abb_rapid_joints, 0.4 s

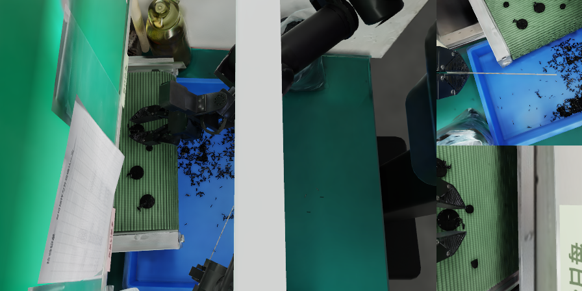R joints -11 -16 38 -97 -38 24 -43, 532 -67 232, 85 1 -53, -1 -100 -4, 31. L joints -124 67 -144 -141 9 43 -40, 368 239 336, 25 -8 -97, -88 39 -26, 1. Camera 345 203 1122, 0 -25 -97, -100 -2 0
T_ROB_R: MoveAbsJ [-11.1,-15.5,38.1,-97.1,-38.0,24.1,-42.6], vmax, fine, tool0;
T_ROB_R: g_MoveTo 31.3;
T_ROB_L: MoveAbsJ [-123.8,67.1,-144.4,-141.1,9.2,43.5,-39.8], vmax, fine, tool0;
T_ROB_L: g_MoveTo 1.5;

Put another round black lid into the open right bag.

T_ROB_R: MoveAbsJ [0.1,-13.6,34.4,-106.3,-22.4,26.4,-24.6], vmax, fine, tool0;
T_ROB_R: g_MoveTo 20.5;
T_ROB_L: g_MoveTo 0.0;
